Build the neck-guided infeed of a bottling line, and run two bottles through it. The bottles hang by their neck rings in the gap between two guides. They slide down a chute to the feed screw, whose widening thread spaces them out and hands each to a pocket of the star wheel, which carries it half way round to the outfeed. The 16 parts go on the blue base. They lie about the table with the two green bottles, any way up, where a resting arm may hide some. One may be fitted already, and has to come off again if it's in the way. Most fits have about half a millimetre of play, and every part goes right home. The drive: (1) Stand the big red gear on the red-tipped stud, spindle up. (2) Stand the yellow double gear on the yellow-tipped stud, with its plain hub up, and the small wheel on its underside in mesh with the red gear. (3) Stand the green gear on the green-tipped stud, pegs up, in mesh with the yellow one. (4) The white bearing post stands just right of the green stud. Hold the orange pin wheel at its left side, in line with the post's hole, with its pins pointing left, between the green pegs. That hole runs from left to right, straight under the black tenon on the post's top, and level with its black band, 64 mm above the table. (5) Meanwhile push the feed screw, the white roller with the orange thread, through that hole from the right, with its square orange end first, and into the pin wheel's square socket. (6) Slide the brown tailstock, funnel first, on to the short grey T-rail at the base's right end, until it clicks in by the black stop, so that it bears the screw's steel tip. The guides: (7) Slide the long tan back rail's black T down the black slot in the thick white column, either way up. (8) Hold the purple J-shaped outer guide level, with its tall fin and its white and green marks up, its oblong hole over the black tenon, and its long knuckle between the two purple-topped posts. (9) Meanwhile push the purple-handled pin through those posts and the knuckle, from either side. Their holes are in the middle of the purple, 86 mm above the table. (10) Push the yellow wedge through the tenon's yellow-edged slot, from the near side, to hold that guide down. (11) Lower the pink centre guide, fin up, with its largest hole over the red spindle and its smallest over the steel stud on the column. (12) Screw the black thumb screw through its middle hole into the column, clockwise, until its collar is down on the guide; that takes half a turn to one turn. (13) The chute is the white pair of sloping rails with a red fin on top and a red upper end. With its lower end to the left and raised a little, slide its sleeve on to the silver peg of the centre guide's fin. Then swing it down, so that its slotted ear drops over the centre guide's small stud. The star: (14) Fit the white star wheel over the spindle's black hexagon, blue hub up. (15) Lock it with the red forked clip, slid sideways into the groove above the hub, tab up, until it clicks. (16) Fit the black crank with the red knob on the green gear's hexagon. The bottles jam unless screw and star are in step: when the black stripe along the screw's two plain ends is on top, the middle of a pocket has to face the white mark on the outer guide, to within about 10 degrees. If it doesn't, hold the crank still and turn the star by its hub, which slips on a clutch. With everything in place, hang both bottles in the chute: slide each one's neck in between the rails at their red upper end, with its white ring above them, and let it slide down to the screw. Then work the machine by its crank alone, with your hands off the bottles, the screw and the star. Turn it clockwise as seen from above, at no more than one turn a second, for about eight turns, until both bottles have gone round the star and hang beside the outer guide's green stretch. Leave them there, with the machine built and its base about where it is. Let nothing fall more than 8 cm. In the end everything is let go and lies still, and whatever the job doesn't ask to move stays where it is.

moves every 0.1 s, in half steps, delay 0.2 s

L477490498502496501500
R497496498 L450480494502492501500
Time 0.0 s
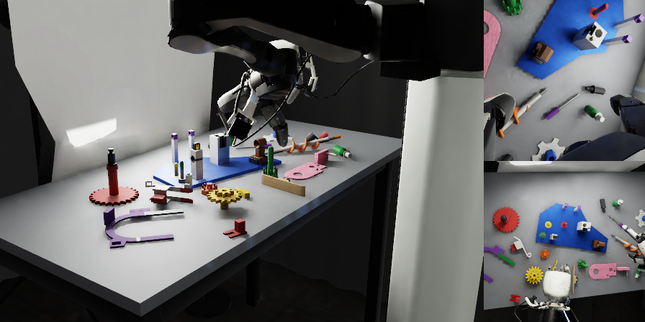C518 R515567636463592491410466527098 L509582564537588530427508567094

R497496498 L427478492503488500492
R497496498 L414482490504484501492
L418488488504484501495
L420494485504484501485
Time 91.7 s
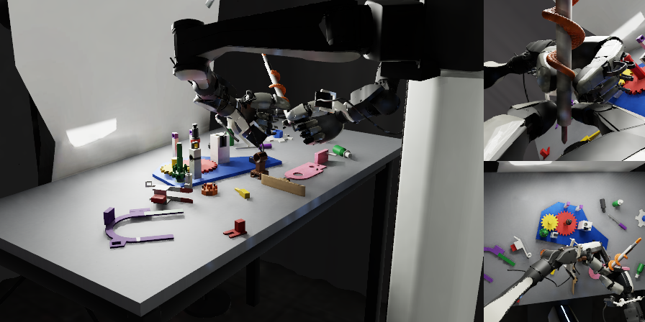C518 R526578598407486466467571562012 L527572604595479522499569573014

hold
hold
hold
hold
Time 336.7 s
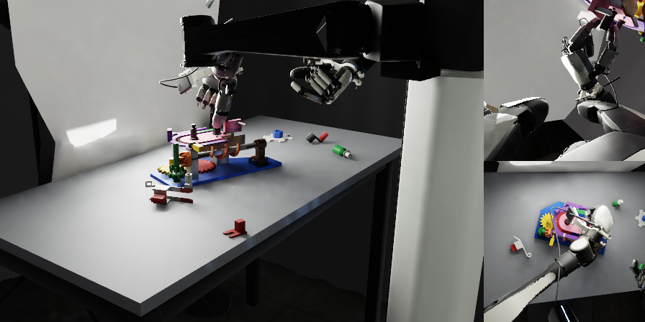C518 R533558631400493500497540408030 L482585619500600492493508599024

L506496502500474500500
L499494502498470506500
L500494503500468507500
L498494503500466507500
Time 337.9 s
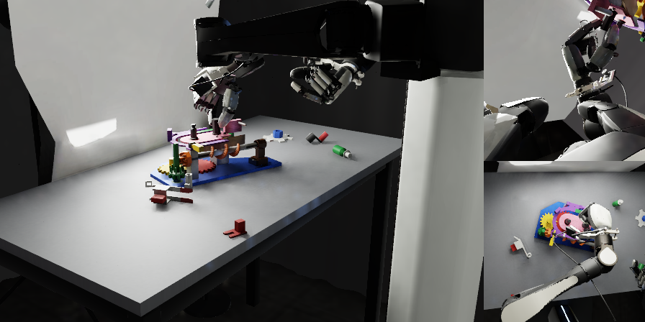C518 R533558631400493500497540408030 L482585619506600493433509574024

L502496504499462502500
L503496502499462502500
L503498502500462500500
L503498502498462499500
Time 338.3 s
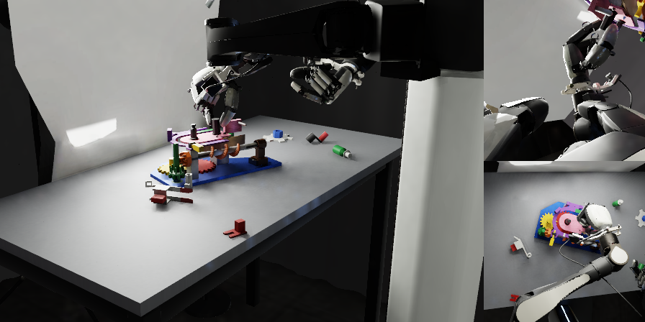C518 R533558631400493500497540408030 L481585619507600495416508553024

L502498501498460499500
L503496502500460500500
L503496502500462500500
L504498501500466500500
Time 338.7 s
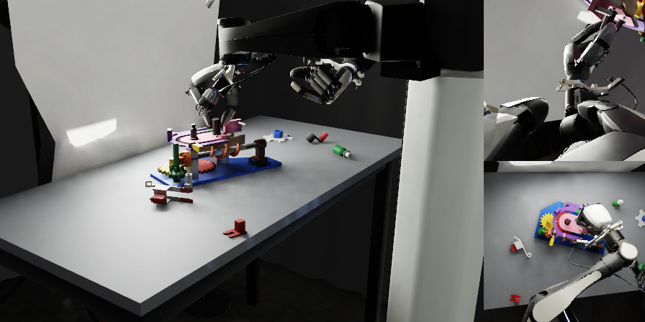C518 R533558631400493500497540408030 L481585619508600497404509525024

L504498501500466500500
L503498502498480499500
L502496504498494499500
L502496504
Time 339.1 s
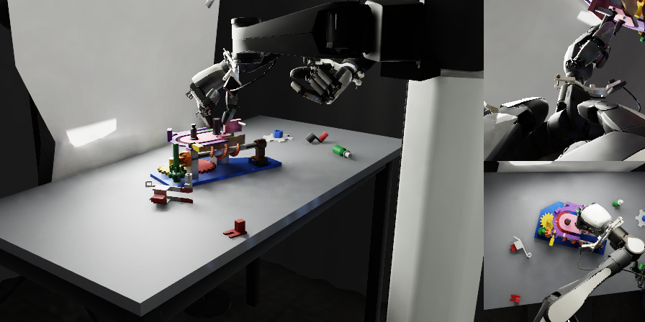C518 R533558631400493500497540408030 L482585618509600499401509506024

hold
hold
hold
L500498500500500500480
L500500500502500501480
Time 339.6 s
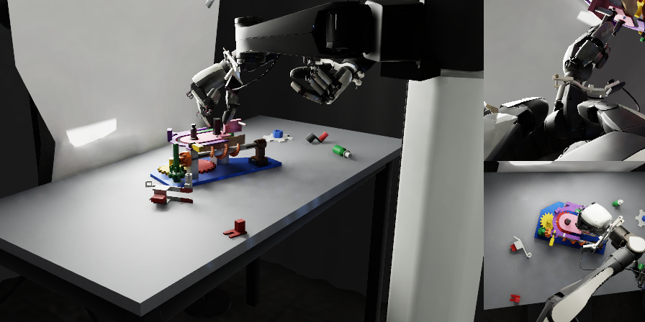C518 R533558631400493500497540408030 L482584619509600499400509504024

L500500500500500500489
L500500500500500500494
L500500500500500500494
L500500500500500500494
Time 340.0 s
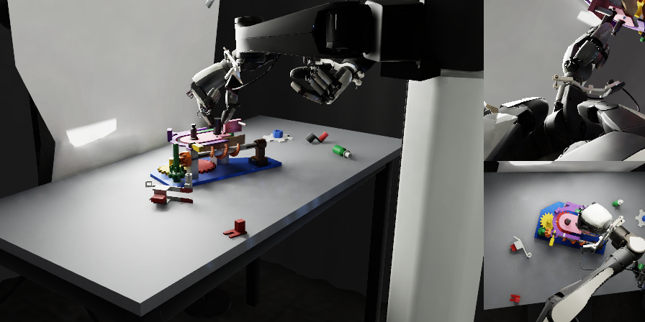C518 R533558631400493500497540408030 L482584619509600499400509504018

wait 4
L498502499499506502490
L498508499499514502490
L500510500499524502490
L500512500500528500490
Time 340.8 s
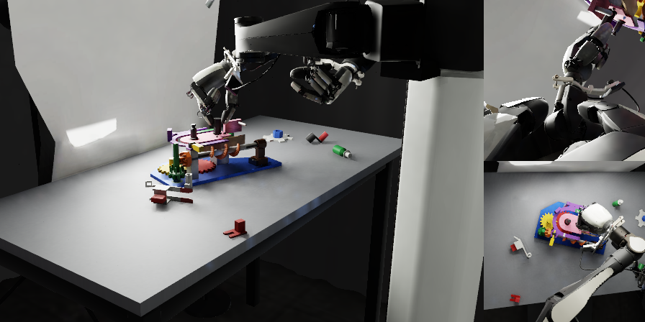C518 R533558631400493500497540408030 L482584619509600498401509506018

L498510499500532500490
L500510497500538500490
L498510499501538498490
L498510499501538498490
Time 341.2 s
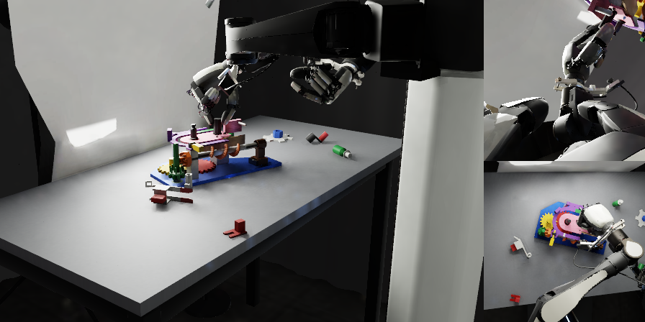C518 R533558631400493500497540408030 L482584619506600495405507529018

L500508497501538498490
L500508497501540498490
L501510498500538497490
L501510498500538497490
